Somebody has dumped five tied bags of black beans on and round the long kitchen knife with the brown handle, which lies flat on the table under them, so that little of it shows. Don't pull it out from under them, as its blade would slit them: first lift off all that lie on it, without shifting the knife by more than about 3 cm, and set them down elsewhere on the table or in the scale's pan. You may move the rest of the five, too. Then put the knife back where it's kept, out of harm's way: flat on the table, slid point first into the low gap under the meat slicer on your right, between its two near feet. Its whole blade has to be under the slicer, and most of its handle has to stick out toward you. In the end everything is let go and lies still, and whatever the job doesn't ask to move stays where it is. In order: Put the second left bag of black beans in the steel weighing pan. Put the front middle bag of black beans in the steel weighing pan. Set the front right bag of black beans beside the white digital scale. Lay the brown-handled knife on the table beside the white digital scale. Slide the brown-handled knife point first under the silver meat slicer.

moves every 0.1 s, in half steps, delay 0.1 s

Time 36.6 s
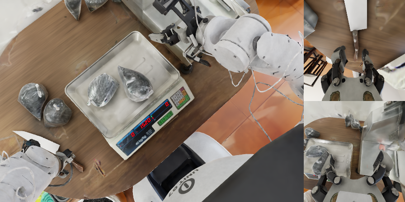C579 R505641334438556555565496576121e612647292 L425713232500600500554500584046e441573214

L499512504
L497512503500502500500
L499510502
L499508502
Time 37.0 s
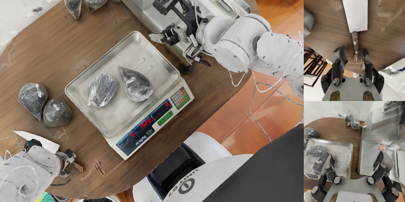C579 R505641334438556555565496576121e612647292 L425715232500600500554500584046e440575215

L499506502
L500500500
hold
L500498500
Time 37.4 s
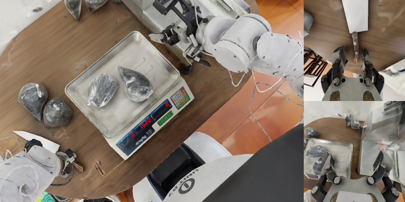C579 R505641334438556555565496576121e612647292 L425715232500600500554500584046e440575215

hold
L500496500500500500460
L500496500500500500460
L500496500500500500467
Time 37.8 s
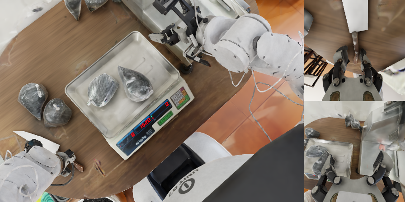C579 R505641334438556555565496576121e612647292 L425715232500600500555500584017e440575215

L500498500500500500484
L500498500500500500484
L500498500500500500484
R504506475499486494460 L512484497
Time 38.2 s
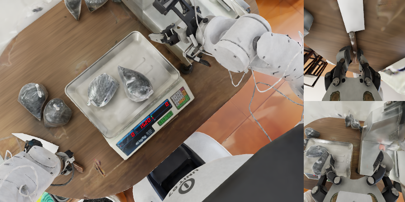C579 R505641334438556555565496576121e613646292 L425715232500600500555500584017e441574215

R508510452496474489460 L526470493
R513512446494470485460e539460508 L549476490500496500490
R516514448495468483460e544448515 L564488487
R519514454498468480466 L575494483498494499490
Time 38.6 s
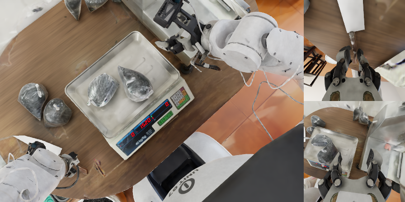C579 R507644323434564539546494589065e617641293 L433711230500600500553500585017e442570214

R519518454495468481480 L572494484500492500490e501488493
R518518455495468481494e529448515 L572496484500492500490e495490491
R521520461495470481500e531436519 L574496485500490497490
R524522463498470480500 L574496485500486497490
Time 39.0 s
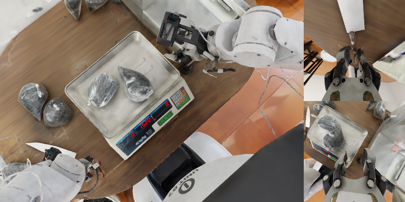C579 R511648312437575520523493597046e623633295 L448710226500600500546500589017e443568214

R523522462498468480500 L572496486500484500490
R523526462496468479500e512456514 L575496486500484500490
R523526465498468480500e512450514 L575496486501482498490
R528528466501468480500 L577498487500478497490e492514501
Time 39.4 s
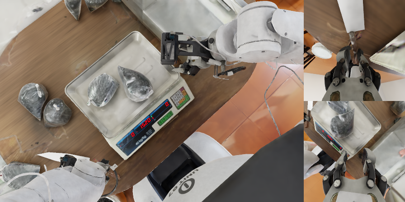C579 R516653304445583504497493600046e625625297 L461709224499600500533500594017e444568215

R528532461499468482500 L578498489498476499490
R527536460500466484500e507474503 L579498494500472497490
R530540460500466487500e510470503 L579498494500470497490
R531544461502468488500 L576500502501468498490
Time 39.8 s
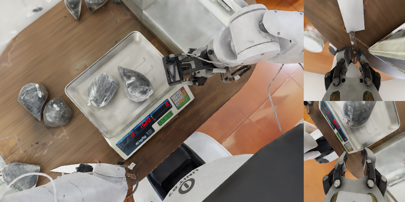C579 R522660296455589492472494596046e627620298 L476709223499600500512500599017e443572216

R531548455500468490500 L577502506501466498490
R531550455498470493500e518470494 L572502512500464497490
R531552458498472496500e521464493 L570502518500464497490e488554506
R531556461498476499500 L561504533501462498490e482564501
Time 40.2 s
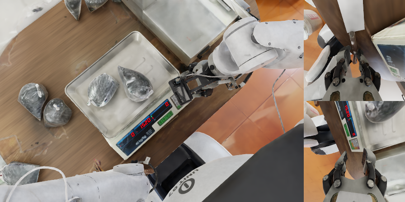C579 R527670288461591483452495587046e630616297 L489709225499600500486500599017e443580219

R528558458497478500500 L562504537500460497490
R528560458496482502500 L556504548501462498490
R524560458496484505500 L553506555501464498490e493578499
R523562459495488506500 L545508562501468498490e489586494
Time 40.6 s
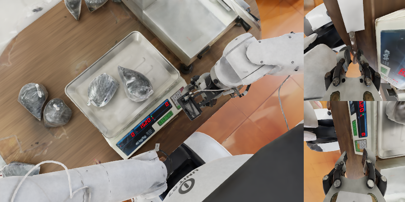C579 R532682280460589477440494580046e633610295 L500710235499600500457500590017e443593221

R521562458492492507500 L546508560500468497490
R516540474496496502500 L528504538501482498490
R512536479496500502500 L516506525501490498490e494550488
R505538481498500506500 L508510522500492500490e489558481
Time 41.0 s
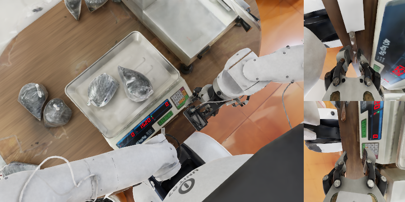C579 R533690275457586474438493578046e634608295 L504711242499600501447499585017e443602220

R509540476 L513512518500490497490
R505524484497500500500 L508508512500494497490
R502518488497502503500 L502506507e494536485
R502520491 L503506505e492544478
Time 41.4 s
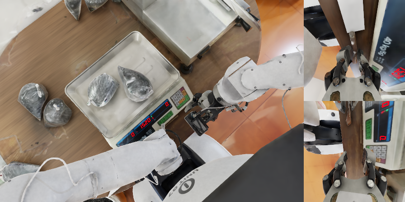C579 R534696272455585473438492578046e634610294 L506713245500600501444499583017e441610218

R504522488497502500500 L506506502
R500516490 L506504502
R501514493499502502500 L499504504e497526488
R501514493 L500504503e497530485
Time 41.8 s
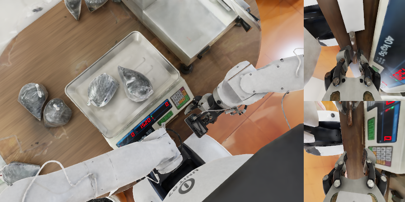C579 R534698270454585473439492579046e634612294 L506714246500600501444499583017e441615216

R502514491 L503504500498496499490
R501514493499502502500 L503504503
R501510496 L499502504
R503506497 L500502503500498500522
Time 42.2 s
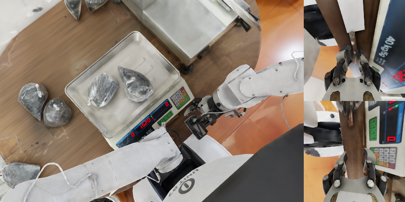C579 R535701269453584473440492579046e634613293 L506714246500600500443500582017e440618214

L502500501500500500522e501510496
L500500500500500500519
L500500500500498500505
hold
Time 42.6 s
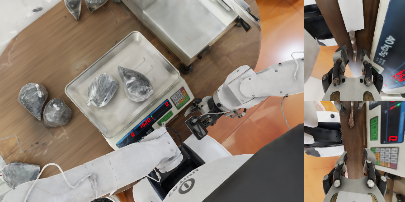C579 R535701269453584473440492579046e634613293 L506714246500600500442500582038e440618214

hold
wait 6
L498472499
L497442497
L481432495500504500500
